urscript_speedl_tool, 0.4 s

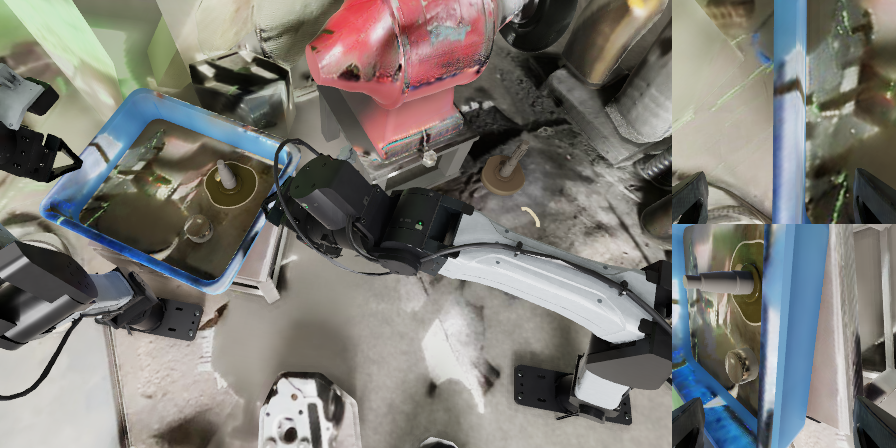R -72 545 253, -63 66 40, 65 73 -20, 74. L -442 534 354, 15 90 40, 93 0 -36, 73. Camera 806, 0 91 40, 100 0 0

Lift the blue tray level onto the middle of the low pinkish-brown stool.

speedl(in_tool([-0.003, -0.017, -0.060, 0.03, -0.05, 0.01]), a=5) # right
rq_move(63) # right
speedl(in_tool([0.004, -0.003, -0.061, 0.30, 0.08, 0.18]), a=5) # left
rq_move(63) # left
